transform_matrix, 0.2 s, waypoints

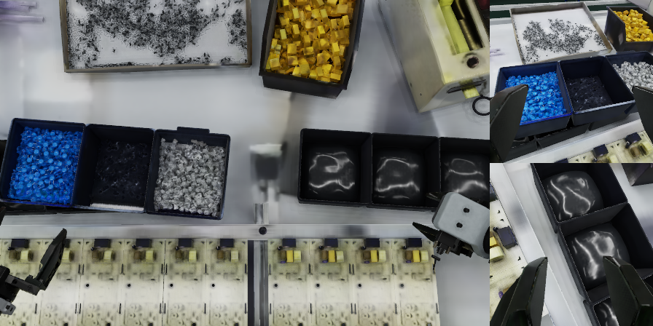R 272 -241 140, 40 56 -72, 89 -42 17, 40. L 223 294 227, 91 -31 -26, -31 -95 4, 82. Camera 147 8 886, 25 2 -97, 3 -100 -1
right matrix: 0.209 0.892 0.401 0.272 0.710 -0.421 0.564 -0.241 0.672 0.167 -0.721 0.140; gripper: 0.040
left matrix: 0.260 -0.313 0.913 0.223 -0.045 -0.949 -0.312 0.294 0.965 0.040 -0.261 0.227; gripper: 0.082

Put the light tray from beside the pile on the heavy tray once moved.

right matrix: 0.015 0.994 0.112 0.289 0.922 -0.058 0.383 -0.234 0.387 0.098 -0.917 0.083; gripper: 0.038
